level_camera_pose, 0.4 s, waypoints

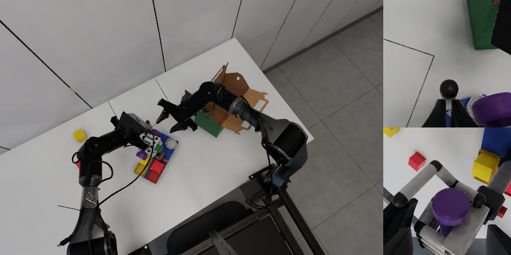R -93 785 270, -69 68 -25, 72 59 -37, 55. L -174 798 268, 48 68 55, 76 -1 -65, 4. Camera 1038, 0 95 31, 100 0 0
R477696318431568475572559463055 L456699317548568555576499435004

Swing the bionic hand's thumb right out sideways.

R477696318431568475572559463056 L458700320545572553576499436003
